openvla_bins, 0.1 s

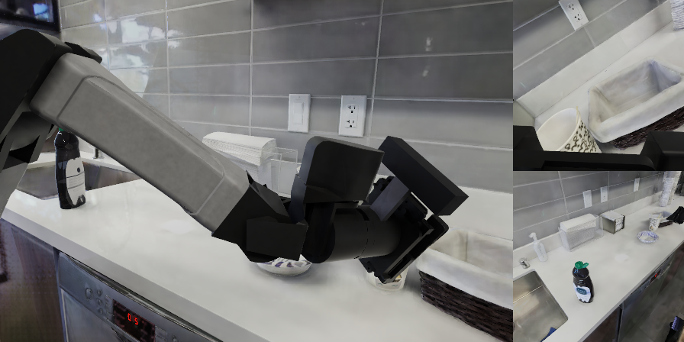R 197 108 453, 83 7 56, 39 65 -65, 33. Camera 304, 2 -98 -22

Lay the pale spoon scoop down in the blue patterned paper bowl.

128 127 128 128 128 128 117
